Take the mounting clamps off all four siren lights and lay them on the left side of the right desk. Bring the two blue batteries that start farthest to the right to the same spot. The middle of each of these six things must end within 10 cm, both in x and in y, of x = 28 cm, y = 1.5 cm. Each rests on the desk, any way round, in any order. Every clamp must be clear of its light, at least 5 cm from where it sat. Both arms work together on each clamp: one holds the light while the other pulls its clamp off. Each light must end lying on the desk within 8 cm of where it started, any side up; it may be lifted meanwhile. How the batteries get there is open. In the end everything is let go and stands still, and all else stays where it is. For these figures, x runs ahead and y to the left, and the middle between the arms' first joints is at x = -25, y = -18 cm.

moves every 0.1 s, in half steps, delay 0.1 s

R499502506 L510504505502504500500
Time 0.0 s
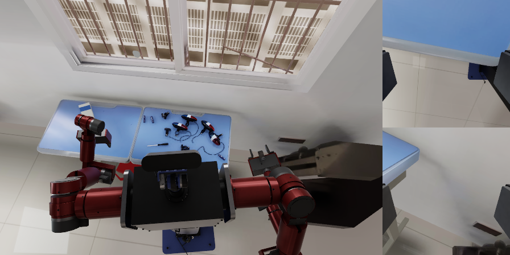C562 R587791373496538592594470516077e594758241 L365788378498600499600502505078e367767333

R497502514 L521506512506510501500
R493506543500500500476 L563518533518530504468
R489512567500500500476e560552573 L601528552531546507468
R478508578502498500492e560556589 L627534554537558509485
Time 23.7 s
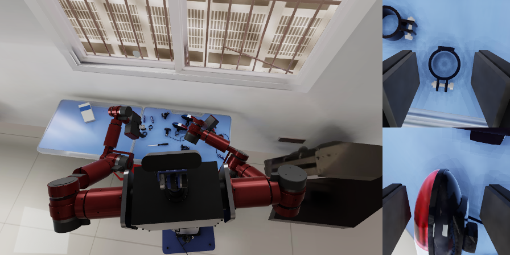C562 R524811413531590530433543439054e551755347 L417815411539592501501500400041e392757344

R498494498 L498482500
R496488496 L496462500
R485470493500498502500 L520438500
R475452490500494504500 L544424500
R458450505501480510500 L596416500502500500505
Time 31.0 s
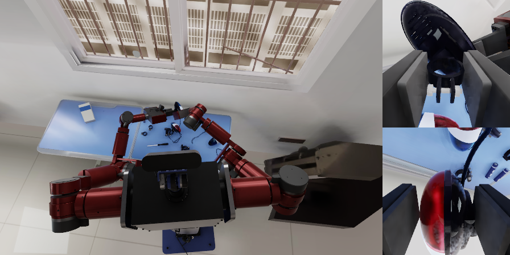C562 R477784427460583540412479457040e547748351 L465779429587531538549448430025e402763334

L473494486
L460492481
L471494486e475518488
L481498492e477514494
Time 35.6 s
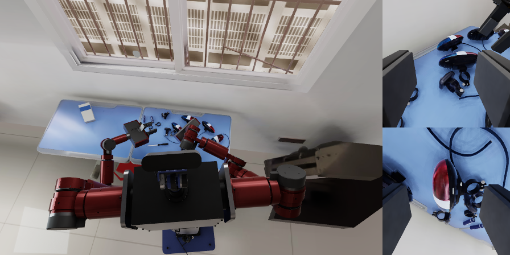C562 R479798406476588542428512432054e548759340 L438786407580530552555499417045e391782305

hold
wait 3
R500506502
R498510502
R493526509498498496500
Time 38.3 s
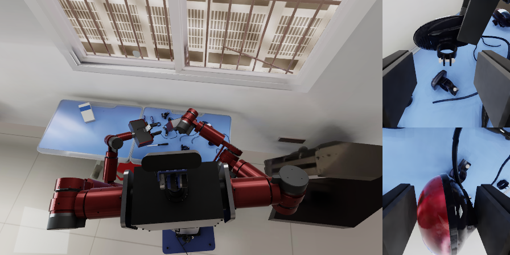C562 R467794409462590520414474456043e542745349 L445787405578542546546511412045e392781309

Re507496507
Re507496507
R502500504
hold
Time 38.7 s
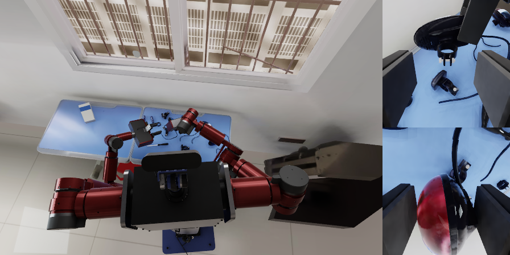C562 R468794409462590520414474456043e543745350 L445787405578542546546511412045e392781309

hold
hold
hold
hold
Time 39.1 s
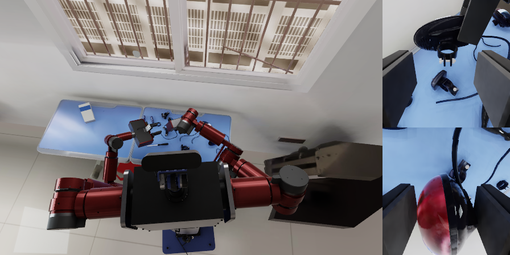C562 R467794409462590520414474456043e543744350 L445787405578542546546511412045e392781309

hold
L504504502502498498500
L510508505
L531520513506500498500
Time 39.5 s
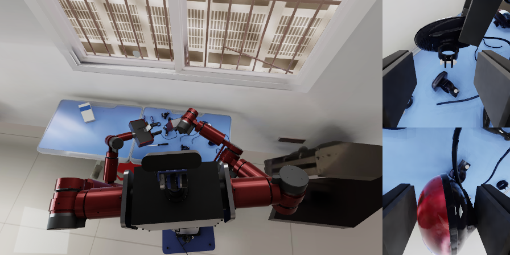C562 R467794409462590520414474456043e543744350 L446787405578541547547511412045e393781309

L548530524510500495500
L544528520
L536520517502500498500
L519508510502500500460
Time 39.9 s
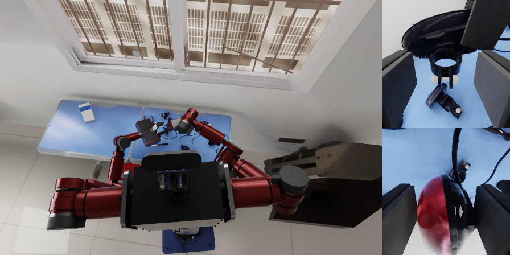C562 R467794409462590520414474456043e543744350 L454793410579537549547514413045e396780309

L506502501500500500460
L502500500500500500472
L500500500500500500476
L500500500500500500476
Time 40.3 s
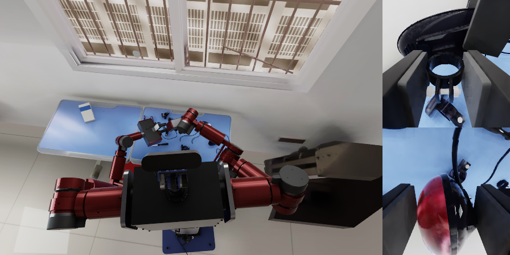C562 R467794409462590520414474456043e543744350 L456793410579537549547514413025e397780309

L500500500500500500476
L494498497
L489498493
L475498486
L460496479
L469498485
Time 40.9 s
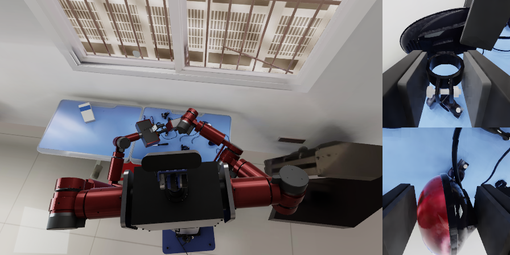C562 R467794409462590520414473456043e543744350 L452792408579537549547514413025e395781308

L481502492
L492500495
hold
hold
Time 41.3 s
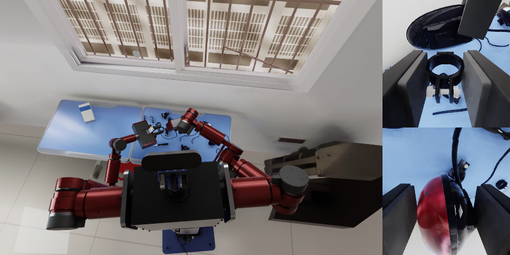C562 R467794409462590520414473456043e543745350 L448792406579537549547514413025e393782306

hold
R510494497506494498490 L492504499498500502490
R517488493509488493490 L486506499496498504490
R544490494525466482490 L461518495487496511490
R566490501542444470490 L437528489479494518490
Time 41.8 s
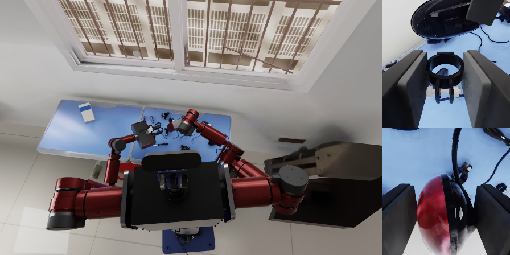C562 R472791408466591525420486441043e547748350 L444795405577543547548511413025e391782307

R560540527542442468490 L417532489478492524490
R548584550540446471490 L407538486472492528490
R533588535524468480490 L408548485474492528490
R517580517509488491490 L413556489476494526490
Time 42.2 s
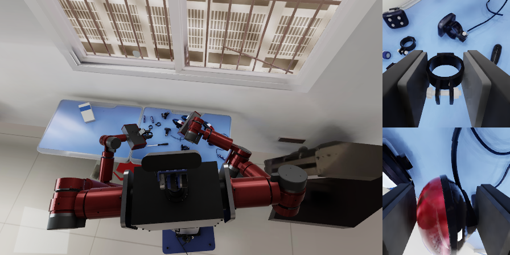C562 R481801415471588538446518418043e555754350 L428802402565564542551504414025e386781309

R506556505504494496490 L437558491481496518490
R504538498 L459550495489496511490
R500518498500500500514 L482530496494498504516
R500506498500500500512 L496508500500500500516
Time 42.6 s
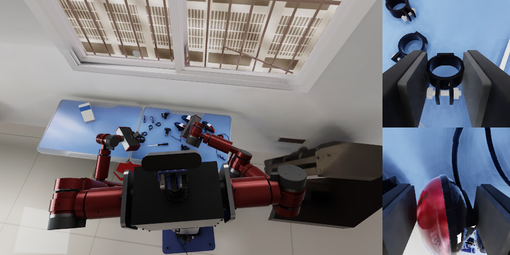C562 R483812416472588539450522416045e556757347 L416813400556575535554500416028e380781311

R500502500500500500507 L500502500500500500509
hold
hold
hold
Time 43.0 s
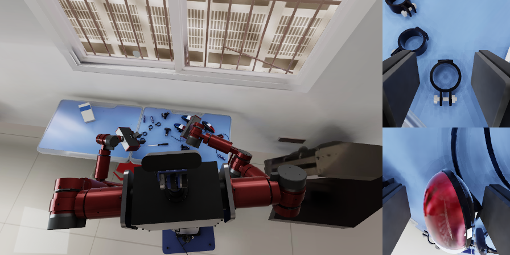C562 R483813416472588539450522416054e556758347 L416814400555575535554500416041e380781311

R503486494 L498490498
R507474487 L496482498
R515452467498490494500 L490462499
R521430444495480488500 L484444497
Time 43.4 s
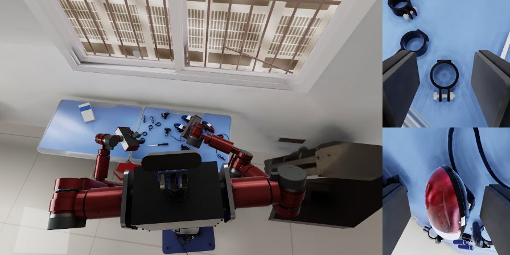C562 R485807412474589537454522414054e557757348 L415809399555576535554499416041e379780312

R514444421492458477511 L462450505504500502537
R508468401487438465511 L443462511506498501537
R505482389487428459500e460480497 L431468512504498502521
R506492381486422455500e445482485 L425470514504498502500
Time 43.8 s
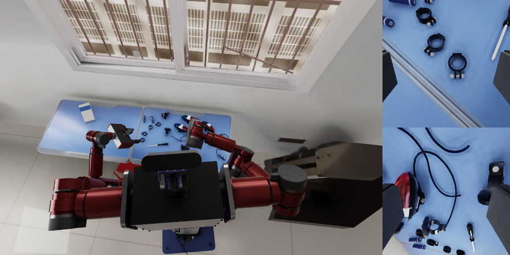C562 R488799394483596522492521402065e557755350 L406801400555575537554501416078e375779315

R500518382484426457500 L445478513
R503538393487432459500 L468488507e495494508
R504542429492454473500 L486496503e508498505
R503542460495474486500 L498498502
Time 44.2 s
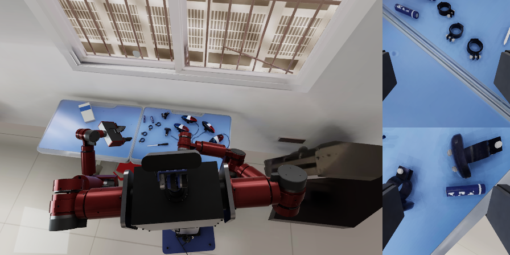C562 R490804370507599508548504412065e547753346 L396797402554575538555503416078e370777317

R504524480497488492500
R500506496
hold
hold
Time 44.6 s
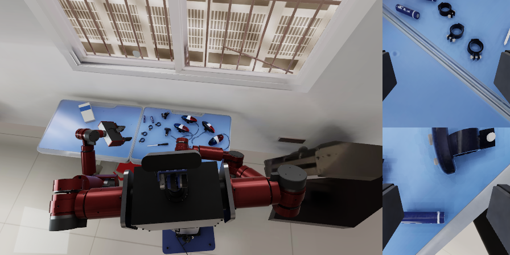C562 R490808366511599507555500416065e545754344 L396797402554575538555503416078e370777318

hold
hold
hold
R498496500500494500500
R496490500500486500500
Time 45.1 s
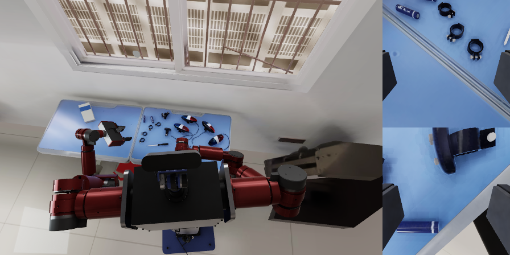C562 R490808366511599507556500417065e545753344 L396797402554575538555503416078e370777318

R486476501502456500468
R476464504504428500468
R470468506506412500485
R467476509506400500500
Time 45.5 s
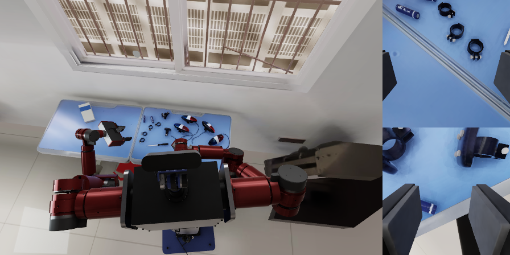C562 R485802366506599514590501457035e546750347 L396797402554575538555503416078e370777318

R469496509506396500500
R469512509508396499500e514510501
R473540508506410500500e513526489
R474566500502424500500
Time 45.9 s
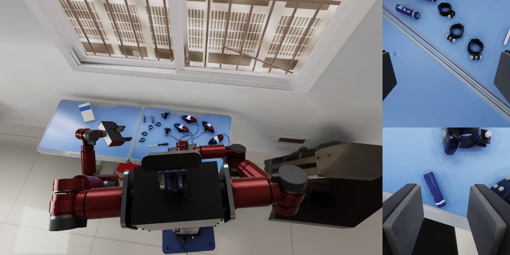C562 R477805367492598518594502534034e548749350 L396797402554575538555503416078e370777318

R488566505502454498500
R497558506502482498500
R498532502500494500466
R502510500500500498466e497512488
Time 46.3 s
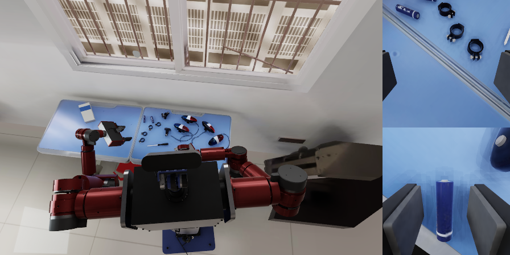C562 R475816368488598517583500555016e550752348 L396797402554575538555503416078e370777318

R500502500500500500484e497510488
R498500496498500500487
R502500500500500500487
R500500500500500500487
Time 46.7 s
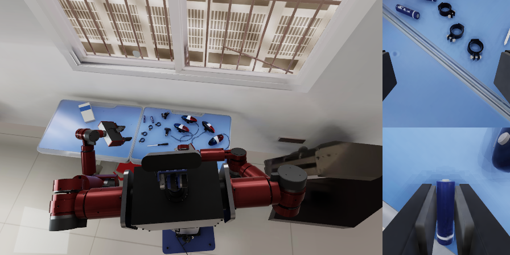C562 R475816369488598517583500555013e549753347 L396797402554575538555503416078e370777318

hold
hold
hold
hold
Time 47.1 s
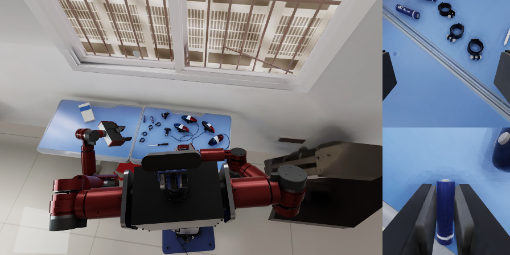C562 R475816369489598517584500555013e549753347 L396797402554575538555503416078e370777318

R500486500
R500470500
R489458509507494507490
R479452518511490513490
R457470540522476526490
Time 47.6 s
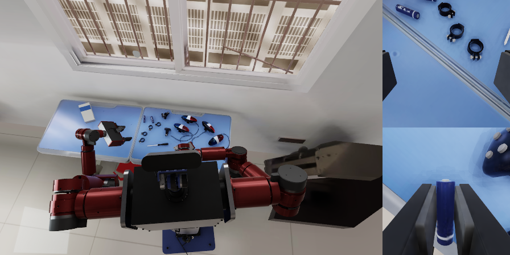C562 R474810369485597519582501557013e551753348 L396797402554575538555503416078e370777318

R433488558535462539490e546534496
R429496568540460543490e553542490
R420496571540456547490
R426500574535464535490
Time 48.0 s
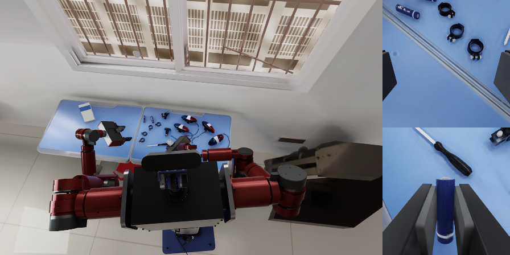C562 R454804384442574534556505583013e558756349 L396797402554575538555503416078e370777318

R428502576528476526490
R424506571515486515490
R427516568504496504490
R442518547
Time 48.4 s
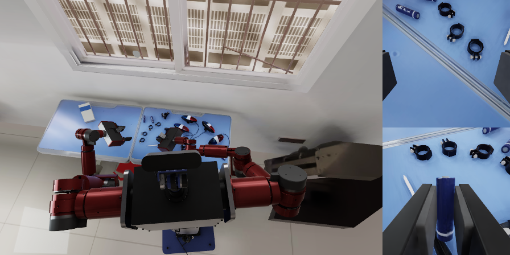C562 R438808400429562535545501589012e551753348 L396797402554575538555503416078e370777318

R462526527
R481518512502500500514
R489498511504500500513e472472498
R496498502502498498505e495486508
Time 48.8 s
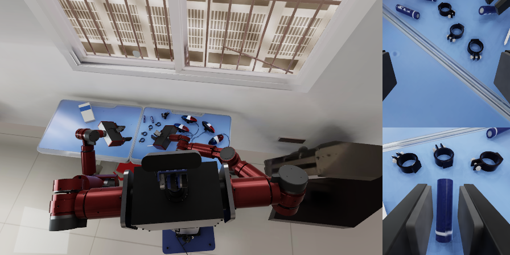C562 R433811403429561535545501589025e537745344 L396797402554575538555503416078e370777318

hold
hold
hold
hold
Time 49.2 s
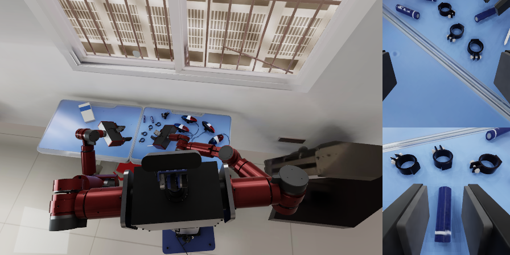C562 R433811404430562535545500590025e536742345 L396797402554575538555503416078e370777318

Re506508500
Re506508500
R506480498
R510462495
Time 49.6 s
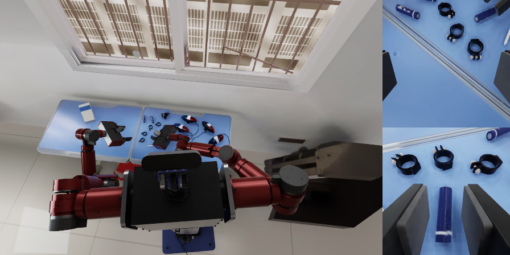C562 R433810403430562535544499590025e539743347 L396797402554575538555503416078e370777318

R528452494498504500500e574520542
R541456491496504496500
R573478482489508487506
R598494474484510479506
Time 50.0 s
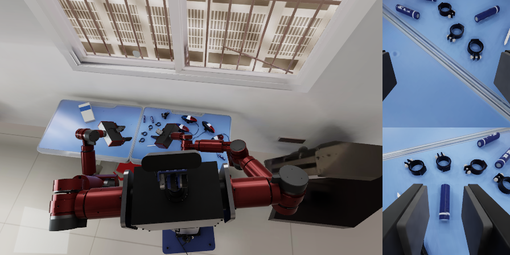C562 R440803401433566535547500588027e551746354 L396797402554575538555503416078e370777318

R614498467482510475500e573528512
R619498462482512473500e564536499
R617500456478512476500
R621500460480512474500
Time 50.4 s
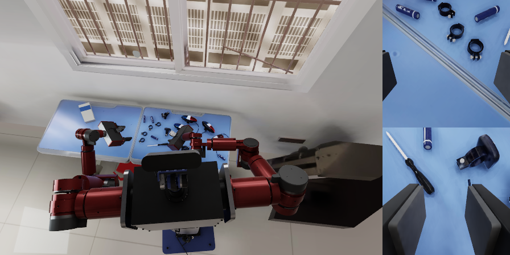C562 R466802393451582530555502584030e566750358 L396797402554575538555503416078e370777318

R623500462482512473500e546522494
R621500462482510473500e539530485
R617502456480510478500
R617500458484510477500
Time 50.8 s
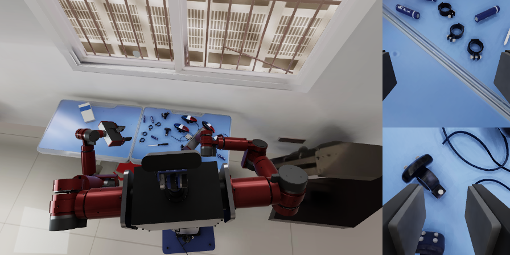C562 R496802383475595520563501578030e579754357 L396797402554575538555503416078e370777318

R621500460489506485500e562530477
R619500460493502493500e581542461
R617508458496502496500
R619510460
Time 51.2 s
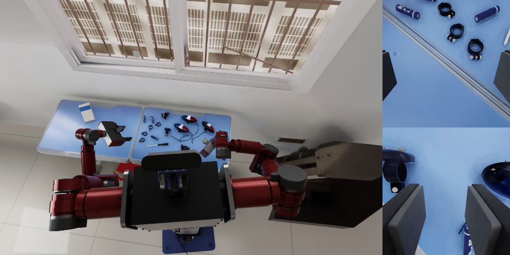C562 R522802375483597515566500575030e594759351 L396797402554575538555503416078e370777318

R598528468
R572546478e565528436
R541534487e530524455
R513516489
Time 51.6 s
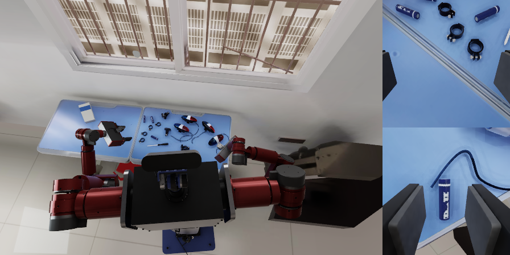C562 R537807371483597516566499575030e608763342 L396797402554575538555503416078e370777318

R502504496
R500502496
R500502496
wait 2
R500512496
R500524496500496502500
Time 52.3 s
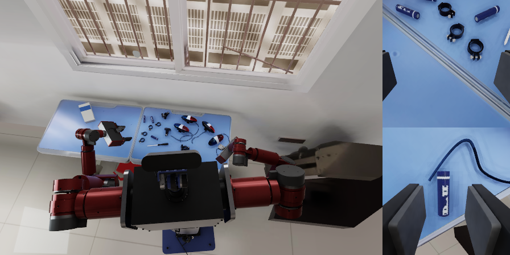C562 R538809370483597515566500575030e610764340 L396797402554575538555503416078e370777318

R500538496500494502500
R502548496500496500500
R504530496500498500469
R502508498500500500469
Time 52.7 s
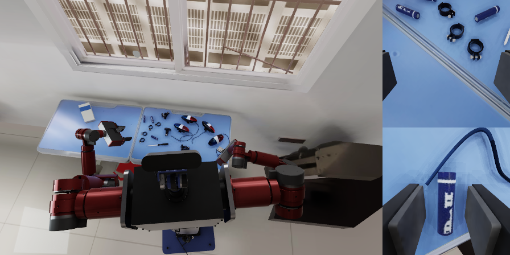C562 R538816370481597515564500577013e612765336 L396797402554575538555503416078e370777318

R500502500500500500486
R500502498500500500488
R500500498500500500488
R500500498500500500488
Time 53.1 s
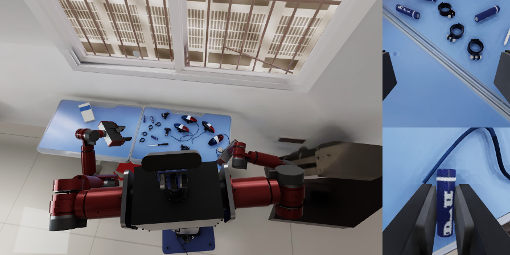C562 R538816370481597516563500577013e612766336 L396797402554575538555503416078e370777318

hold
R500484500
R500464500
R477456516
